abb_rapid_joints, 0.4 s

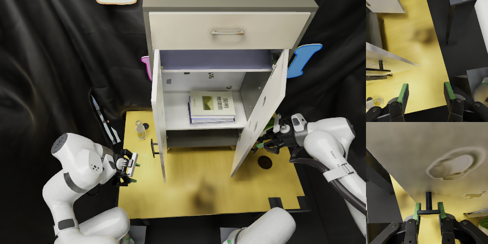R joints 39 -56 -60 -144 -3 115 -79, 389 -354 557, 19 66 -73, 96 -28 -1, 32. L joints 29 -72 -15 -162 -44 82 124, 227 187 566, 7 -51 -86, -98 12 -15, 61. Camera -88 11 1443, 54 -1 -84, 2 -100 3
T_ROB_R: MoveAbsJ [39.2,-56.0,-60.0,-144.5,-3.0,115.3,-78.8], vmax, fine, tool0;
T_ROB_R: g_MoveTo 32.1;
T_ROB_L: MoveAbsJ [29.4,-71.8,-15.4,-162.1,-44.4,82.2,123.9], vmax, fine, tool0;
T_ROB_L: g_MoveTo 60.7;

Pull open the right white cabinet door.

T_ROB_R: MoveAbsJ [50.0,-54.5,-69.8,-129.6,-5.9,99.9,-90.7], vmax, fine, tool0;
T_ROB_R: g_MoveTo 0.2;
T_ROB_L: MoveAbsJ [29.0,-72.9,-15.0,-162.8,-43.2,80.6,123.8], vmax, fine, tool0;
T_ROB_L: g_MoveTo 60.2;
